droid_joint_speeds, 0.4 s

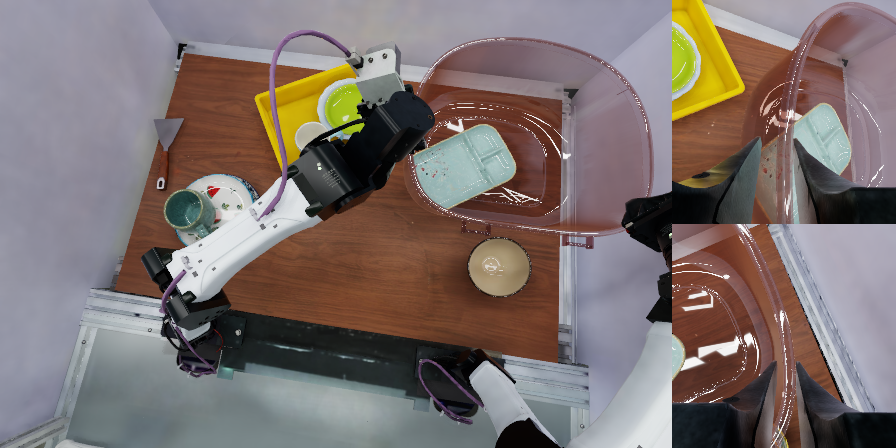R joints -33 75 78 -33 -12 -1, 341 -482 290, 82 -29 -50, -37 -92 -8, 13. L joints -48 120 128 -35 -28 -48, 437 -91 303, 87 -27 -41, -2 -86 52, 24. Camera 134 -12 794, 20 5 -98, 15 -99 -2

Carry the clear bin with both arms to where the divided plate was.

[-0.08, 0.04, -0.41, 0.46, 0.12, 0.08, 1.00, 0.07, 0.38, 0.20, 0.24, 0.22, 0.12, 1.00]
